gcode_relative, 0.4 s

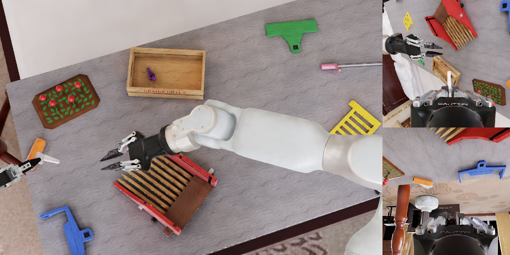R 514 134 298, 5 87 -49, -100 7 1, 21. L 531 268 385, 44 -68 -59, 7 68 -73, 7. Camera 164 15 1458, 32 -8 -95, -25 -97 0

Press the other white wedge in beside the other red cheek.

T1 G91 G1 X-12.5 Y-36.7 Z-24.7 A-8.1 B0.1 C1.3 S22.1
T2 G91 G1 X-6.6 Y-3.0 Z20.9 A1.9 B1.1 C-7.4 S0.0
